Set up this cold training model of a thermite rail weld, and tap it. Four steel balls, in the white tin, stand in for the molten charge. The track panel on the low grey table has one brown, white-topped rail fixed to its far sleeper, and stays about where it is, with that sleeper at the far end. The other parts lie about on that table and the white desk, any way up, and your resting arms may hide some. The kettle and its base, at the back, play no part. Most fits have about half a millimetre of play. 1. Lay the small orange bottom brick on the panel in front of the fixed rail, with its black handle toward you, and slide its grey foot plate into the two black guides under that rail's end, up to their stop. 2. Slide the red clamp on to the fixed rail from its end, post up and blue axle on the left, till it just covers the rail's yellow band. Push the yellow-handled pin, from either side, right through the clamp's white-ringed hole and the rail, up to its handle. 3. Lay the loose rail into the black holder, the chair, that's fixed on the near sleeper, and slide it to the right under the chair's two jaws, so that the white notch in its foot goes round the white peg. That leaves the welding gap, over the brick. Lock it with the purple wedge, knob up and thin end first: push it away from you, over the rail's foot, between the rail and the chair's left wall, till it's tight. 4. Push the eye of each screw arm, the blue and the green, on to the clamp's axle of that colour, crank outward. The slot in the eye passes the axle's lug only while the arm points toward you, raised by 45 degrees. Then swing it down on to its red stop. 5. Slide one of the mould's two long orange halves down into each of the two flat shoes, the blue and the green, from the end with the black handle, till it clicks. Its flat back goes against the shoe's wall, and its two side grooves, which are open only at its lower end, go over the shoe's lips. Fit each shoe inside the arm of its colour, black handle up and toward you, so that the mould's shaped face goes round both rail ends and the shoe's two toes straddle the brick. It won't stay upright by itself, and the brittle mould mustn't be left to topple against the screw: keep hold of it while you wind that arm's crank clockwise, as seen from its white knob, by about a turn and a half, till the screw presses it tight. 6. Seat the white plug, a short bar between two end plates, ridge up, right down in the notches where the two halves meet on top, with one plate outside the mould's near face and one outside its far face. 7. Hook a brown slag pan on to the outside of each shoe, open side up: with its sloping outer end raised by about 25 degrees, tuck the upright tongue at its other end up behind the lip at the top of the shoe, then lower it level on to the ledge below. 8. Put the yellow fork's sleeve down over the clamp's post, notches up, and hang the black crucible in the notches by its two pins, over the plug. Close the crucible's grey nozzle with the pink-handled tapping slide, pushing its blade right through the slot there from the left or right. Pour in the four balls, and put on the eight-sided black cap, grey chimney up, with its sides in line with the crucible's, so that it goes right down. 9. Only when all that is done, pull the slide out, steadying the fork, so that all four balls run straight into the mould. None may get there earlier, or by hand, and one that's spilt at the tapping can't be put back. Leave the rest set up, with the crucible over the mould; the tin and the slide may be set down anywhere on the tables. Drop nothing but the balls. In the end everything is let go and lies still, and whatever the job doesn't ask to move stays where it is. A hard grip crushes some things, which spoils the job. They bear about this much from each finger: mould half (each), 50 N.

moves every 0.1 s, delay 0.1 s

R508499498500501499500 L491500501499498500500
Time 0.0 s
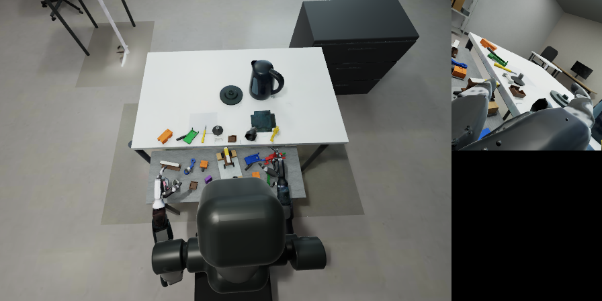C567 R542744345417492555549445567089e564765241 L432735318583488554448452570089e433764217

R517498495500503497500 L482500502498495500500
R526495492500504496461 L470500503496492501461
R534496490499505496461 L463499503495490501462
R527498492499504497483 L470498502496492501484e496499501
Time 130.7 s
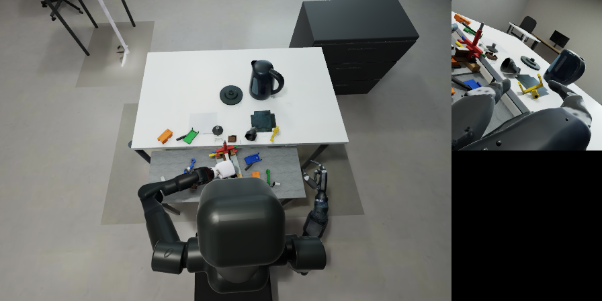C567 R590736330432502573562448559046e575762228 L497775332497598519597499523021e411732295

L508500499
L508500499
L506499500
L505499500500501499490
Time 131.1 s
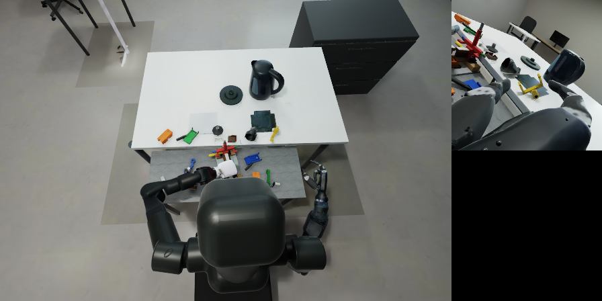C567 R590736330432502573562448559046e575762228 L499774332496598518597500523021e413732296

L504499501
L502499503
L502499504
L502499503
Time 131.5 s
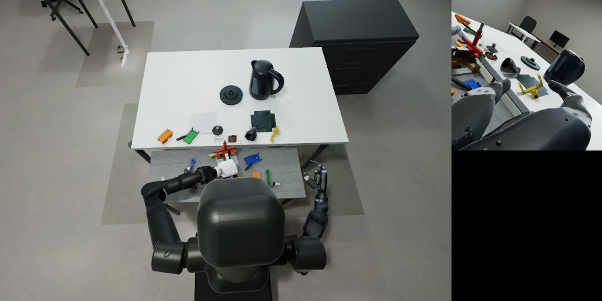C567 R590736330432502573562448559046e575762228 L500774333496598518597500523021e413732296

L502500500
L502502496
L503502495
L503501495
L504501497
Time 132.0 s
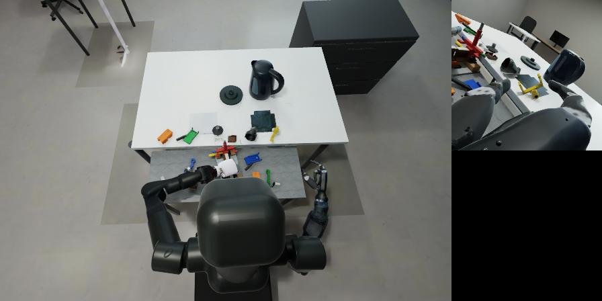C567 R590736330432502573562448559046e575762228 L500774333496598519597500523021e414732297

L505500499500500500490
L505500499
L505500498
L504500498
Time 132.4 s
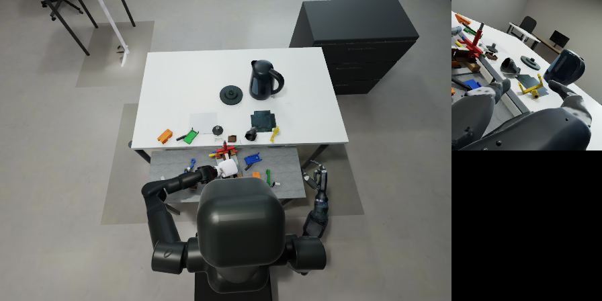C567 R590736330432502573562448559046e575762228 L500774333495598519597501523021e414732297

L505500498
L504500498
L504500498
L504500498
L504500498
L504500498
L504500498
L504500498
L504500498
L504500498
L501500497
L499500496
L496501496
L494500495499500499490
L494500495
L495500498
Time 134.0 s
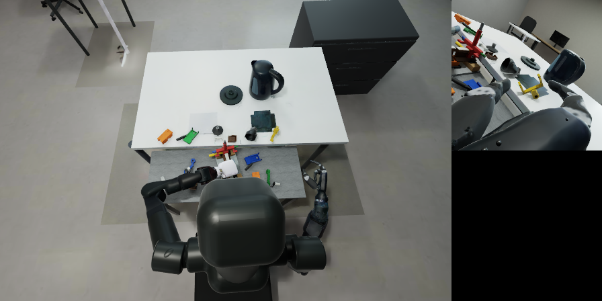C567 R590736330432502573562448559046e575762228 L500774332496598519597500522021e413732296

L497500499
L498500499
L498500500
L498499500
L498500500
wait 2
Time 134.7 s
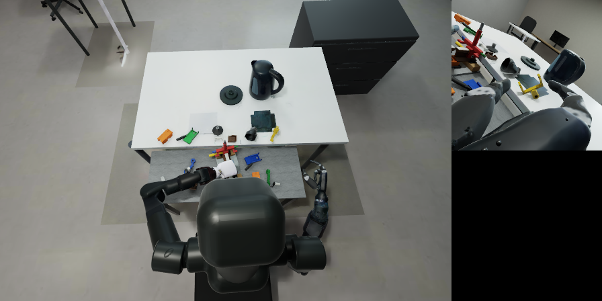C567 R590736330432502573562448559046e575762228 L499774332496598519597500523021e412732296

hold
L503501498
L506502496500500499490
L506501498
L504502500
L505501502
L505499503
